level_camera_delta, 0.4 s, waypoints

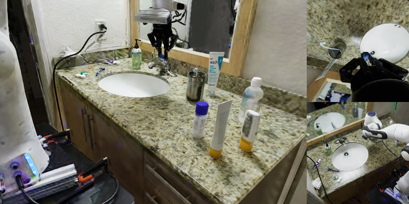R 45 201 892, 6 99 11, -85 0 52, 25. Camera 377, 1 43 90, 100 -2 0

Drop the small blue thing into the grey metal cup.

R638516436488508507475
